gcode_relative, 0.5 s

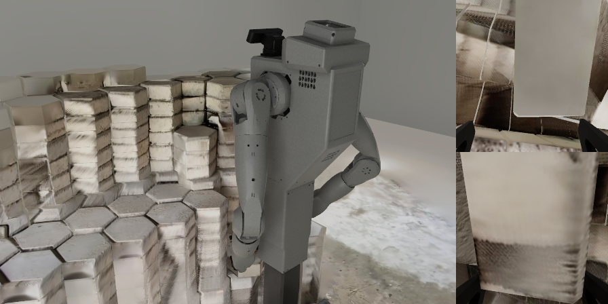R 289 -169 743, 67 60 -44, 38 24 89, 76. L 248 39 747, 74 -65 -16, -31 -13 -94, 88. Camera -1037 1148 1836, 73 -59 -34, -63 -78 0

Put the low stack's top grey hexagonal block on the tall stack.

T1 G91 G1 X-0.9 Y0.6 Z-0.9 A0.1 B0.1 C0.2 S34.7
T2 G91 G1 X0.0 Y0.0 Z0.0 A0.0 B0.0 C0.0 S89.8
